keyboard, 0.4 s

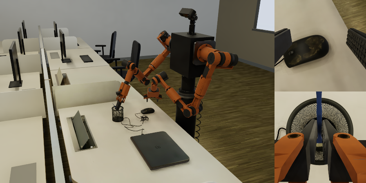R -146 782 1790, -35 92 -20, -50 1 87, 6. L 117 776 1913, 0 72 69, 100 0 0, 71. Camera 880, 0 34 94, 100 0 0

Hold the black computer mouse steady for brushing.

R> f9 x6
